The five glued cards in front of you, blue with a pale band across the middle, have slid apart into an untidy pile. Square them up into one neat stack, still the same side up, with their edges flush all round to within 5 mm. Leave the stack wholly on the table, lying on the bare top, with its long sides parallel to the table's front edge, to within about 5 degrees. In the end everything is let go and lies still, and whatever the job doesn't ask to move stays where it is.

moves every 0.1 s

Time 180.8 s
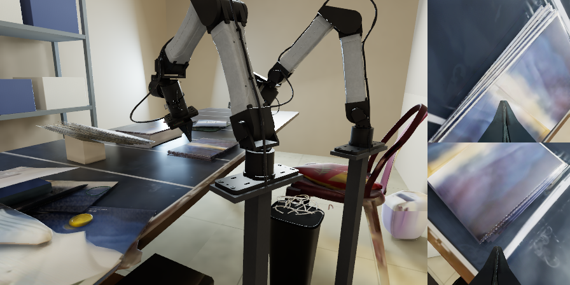C514 R527549488442579482468499595000 L482548467531591528586461532000

R481484520493520501500 L483485468496472505500
R479488519493520501500 L485487468496472504500
R480490518492520502500 L487488468495472504500
R477490518493520503500 L488490468495472503500
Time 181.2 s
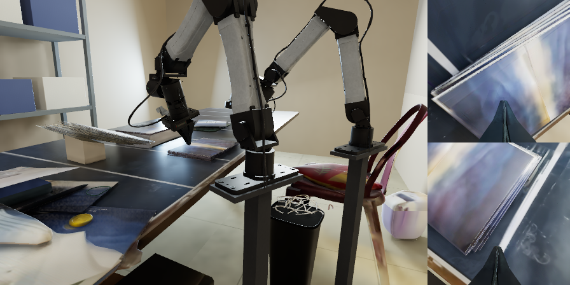C514 R524549491442581486487508599000 L483548456526593527574463557000

R474489518493520504500 L489491469495472503500
R471488518494519506500 L490493470496473503500
R470486517496517507500 L490493474497476503500
R472486515497514507500 L490492479498480504500
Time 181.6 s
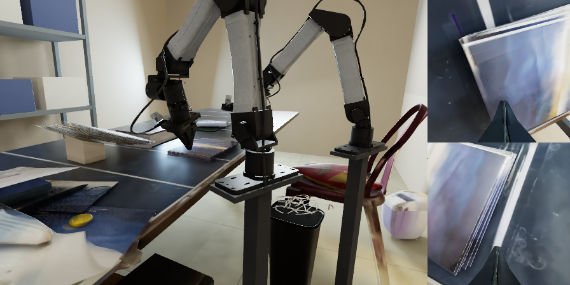C514 R521551494442581491506515599000 L485549446522594526556466575000

R476484513499510507500 L488490489500486505500
R477483511500508508500 L488490491500488505500
R478483510500507508500 L488490492500489505500
R478484509501506508500 L489491490500490505500
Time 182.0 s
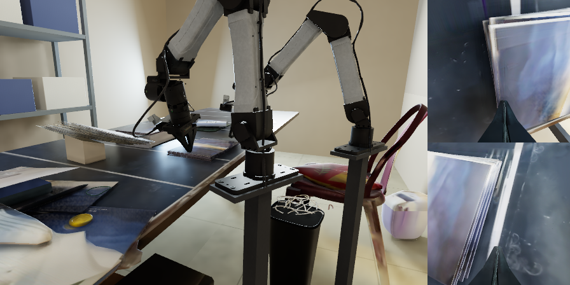C514 R519551496441580494516519597000 L485550443521594526547467582000

R478485509501505508500 L489491490500491505500
R478484508501504508500 L489491491500491505500
R478483508501504508500 L489491492500491505500
R477483508502504508500 L489491491500492505500
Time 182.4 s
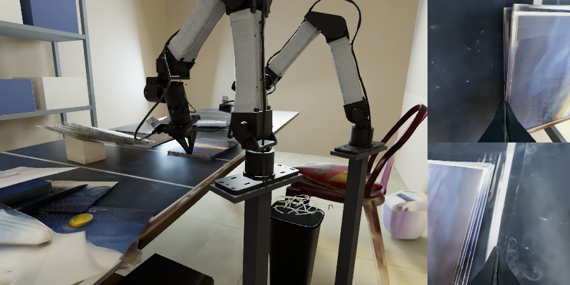C514 R518552496440580495521521596000 L486550440520594526541468585000

R479483507502503507500 L488490494501494505500
R480483506503501507500 L488489496501495506500
R482483505503500507500 L488489499501497506500
R483483504503499507500 L489489499501498506500
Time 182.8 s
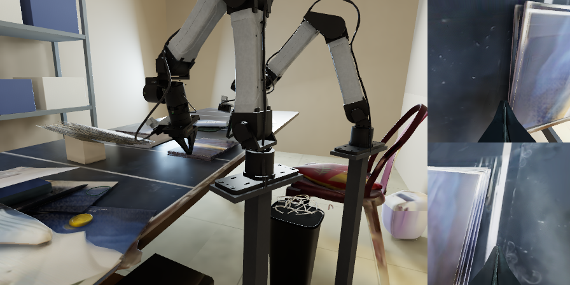C514 R517552497440580496524522595000 L486550439520594526537468587000

R483483504504499507500 L489490499502498506500
R483483504504499507500 L489490500502498506500
R485485504503499506500 L490491500501499505500
R490489503502499505500 L493494500500499504500
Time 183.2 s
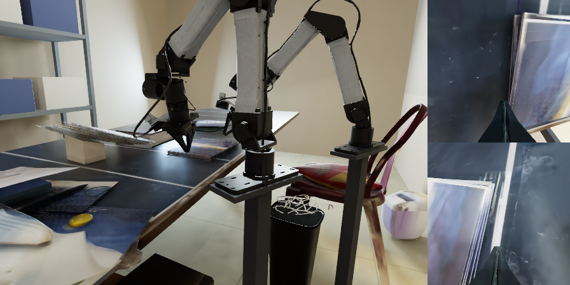C514 R514549497437578498522521595000 L484549439516595528538468587000

R495494502 L496497500
R499498500 L497497501
L497497502
L498498502
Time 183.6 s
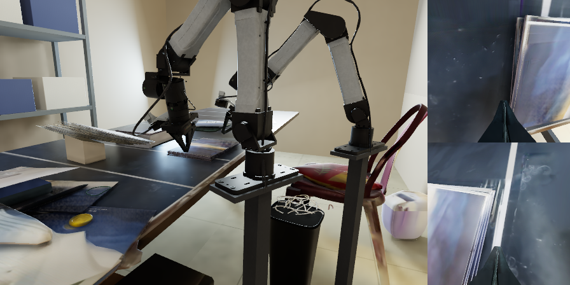C514 R512548498435576499522520595000 L483548438514595527538470588000

L498499502
L499499502
hold
hold
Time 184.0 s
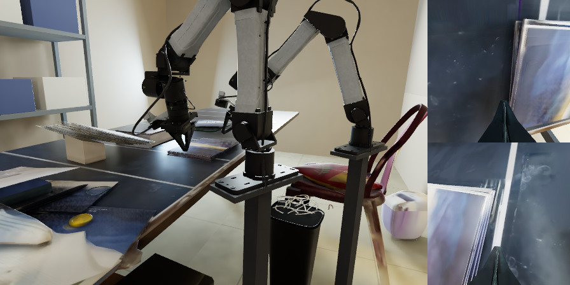C514 R512548498435576499522520595000 L483548439514595527538469588000

hold
hold
hold
R499507496 L501506500501500499500
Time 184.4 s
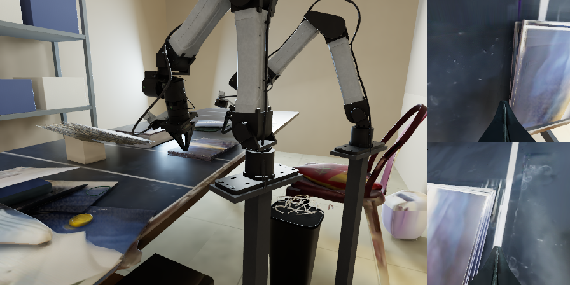C514 R512548498435576498521521595000 L483548439514595527538469588000

R498512493 L501511500
R498513493 L502512500
R499517493 L504516499
R500519496 L506518497500501497500
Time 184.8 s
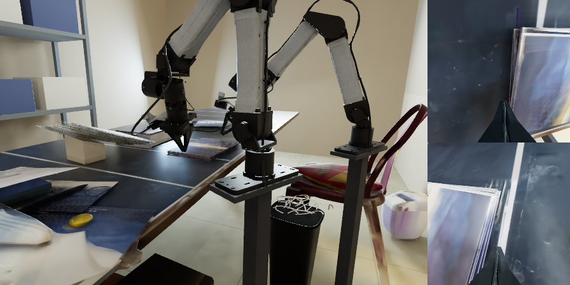C514 R511549496434575498520521596000 L482549440512595529538469587000

R501520498 L507519497499501497500
R501517499 L507516497499501497500
R501515499 L506515497500500497500
R501515499 L507515497499500497500
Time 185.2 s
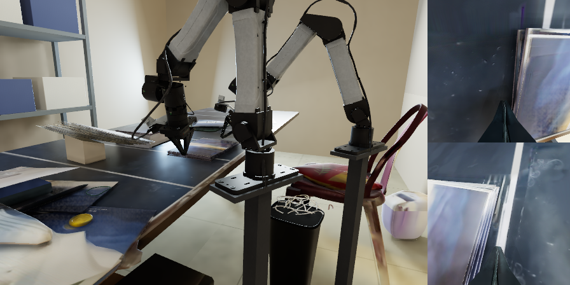C514 R511552496434575498520521596000 L482551440512595529538469587000

R501518499 L508517496499500496500
R502518498 L507516496499500496500
R502515498 L507513496499501496500
R502511498 L507511497499501497500
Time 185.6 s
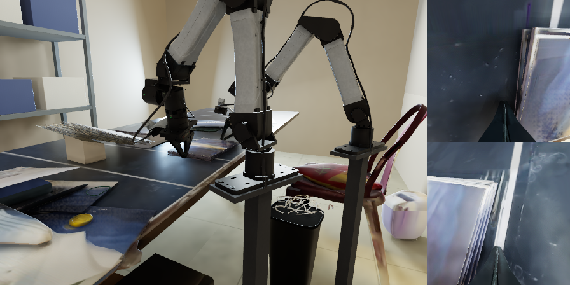C514 R511554496434575498520521596000 L482553440512595529538469587000

R501509499 L507509496499500497500
R502509499 L508509496499500497500
R502510499 L509509496499500496500
R502509499 L509509495499501496500
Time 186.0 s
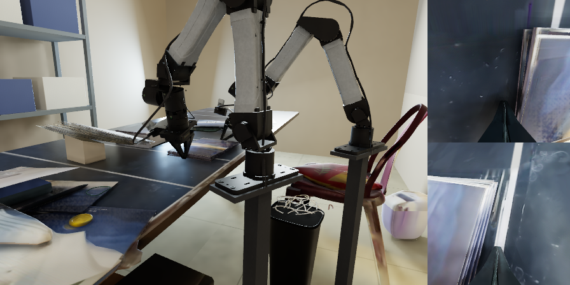C514 R511555496434575497520521596000 L482554439512595529538469587000

R502506499 L507507497499501497500
R502504500 L505505498
R503504500 L503503499
R503504500 L503503499
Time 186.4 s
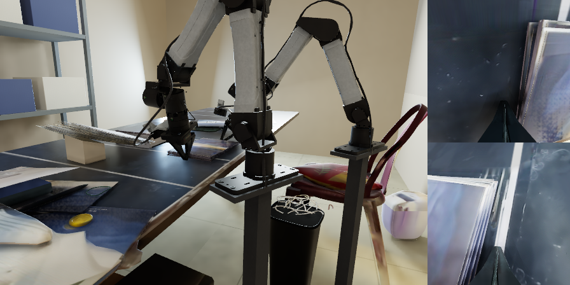C514 R511556496434575498520521596000 L483555439514595528538469587000

R503504500 L503503499
R503503500 L503503499
R503503500 L503503499
R503503499 L503503499
R503503499 L503503499
R503503499 L503503499
R503503500 L503503499
R503503499 L503503499
R502503499 L503503499
R502503499 L503503499
R502503499 L503503499
R502503500 L503503499
R502503500 L503503499
R502503500 L503503499
R502502500 L503501499
R502501499 L503499499
R500501495 L505499503500500498500
R499501491499499499500 L506499508501500498500
R497501487 L507499511502500498500
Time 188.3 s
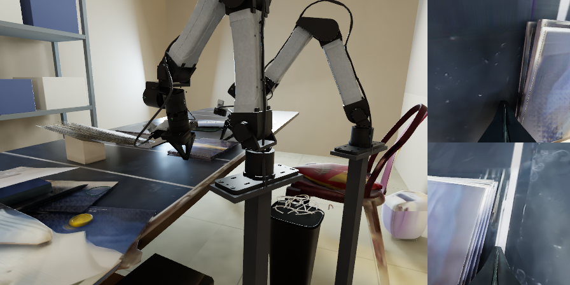C514 R511556496434575499521520596000 L483555440514595529537468587000

R496501484498499500500 L507499514502500498500
R495501482497498500500 L507500515503500498500
R495501481497498501500 L506499516503500499500
R497501486497499501500 L504500513
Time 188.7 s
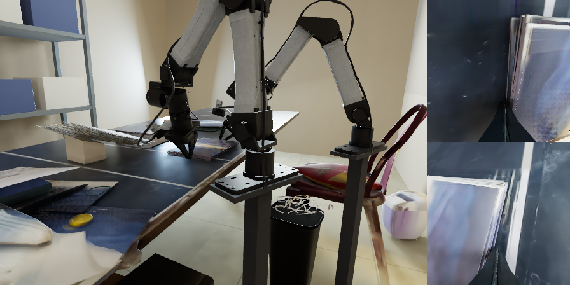C514 R509556493434575500521520596000 L485555442515594530537467587000

R496501485497498501500 L505500514
R496501482497497501500 L506500516503501499500
R495501480496496501500 L507500518504501498500
R495501478496496501500 L508500520505501498500
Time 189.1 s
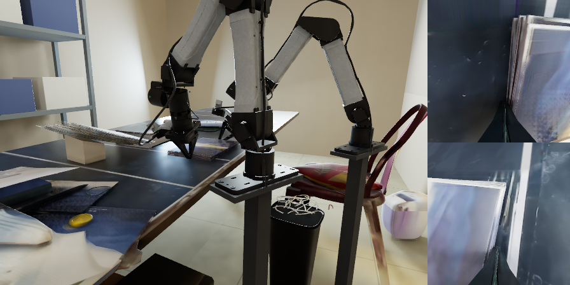C514 R509556493434575502524519595000 L485555442514595528535469588000

R494501476495495501500 L509499523506502497500
R493501473495494501500 L510499526507502497500
R494501473495493501500 L510499526508503497500
R494501473494492501500 L510499525508503496500
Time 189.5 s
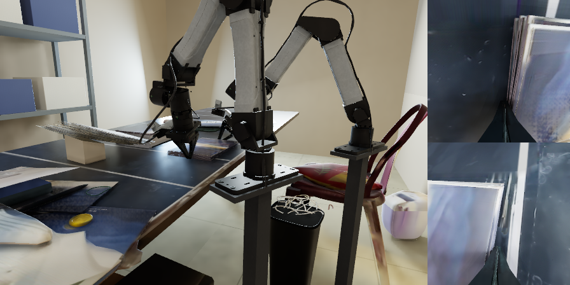C514 R508556493434575505526517595000 L485555443513596526535471589000

R495501472494492501500 L510499525509503496500
R495501472494491501500 L510499525509503496500
R495501472494491501500 L510499525509504496500
R495501472493491502500 L510499525509504496500
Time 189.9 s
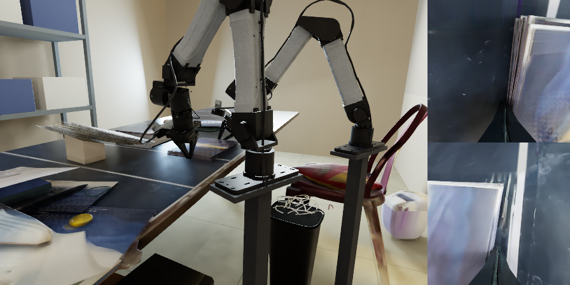C514 R508556493434575505527517595000 L485555443512596526534472590000

R495501472493491501500 L510499525510504496500
R495501472493491501500 L510499525510504496500
R495501472493491501500 L510499525510504496500
R498501487496495501500 L504500512505502498500
R501500502500499500500 L499500498501500500500
R502500504 L498500496
R504499508 L496499491
R506497513 L495497487
R507489512502493499500 L494489486499509502500
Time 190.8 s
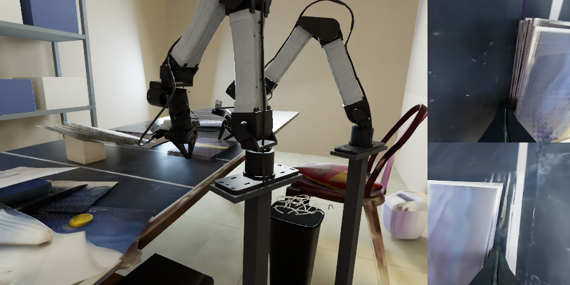C514 R509556494434575504525518595000 L484555441514595528533469589000

R508480512505487499500 L493481487498518503500
R511476507507482498500 L492477493498526504500
R513471503509478500500 L488474498499529505500
R513468498509476502500 L486479501499531505500
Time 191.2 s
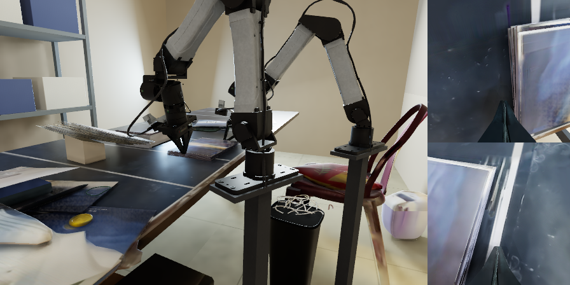C514 R515555496440580499514512598000 L481549440516595525552470580000

R511465494510474505500 L488486501497531504500
R510464491510473508500 L487491501497531503500
R511465489510473510500 L486492503497532503500
R512468488509473511500 L485492505498532503500
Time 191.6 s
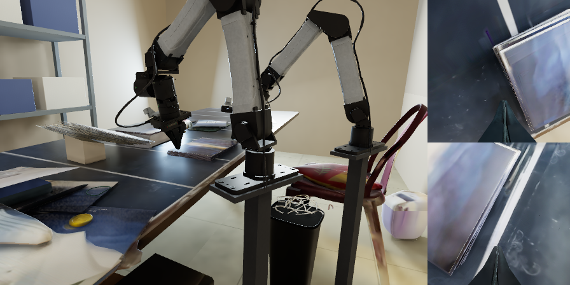C514 R522552495443582491492505600000 L476547442520596520574472562000

R512469489509473512500 L484492506499532503500
R509469488509473513500 L486493506499532503500
R507470488509472514500 L488493506499532503500
R504471486509472514500 L489494508499532503500
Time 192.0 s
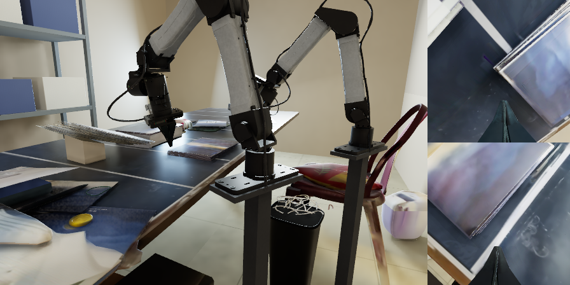C514 R529551492444581483470499595000 L469546444522597515589474538000

R503473485508473515500 L490495509499532502500
R500475483508473515500 L492497512499532502500
R498476482507473516500 L494498513499532502500
R493478481507473517500 L497499515500532502500
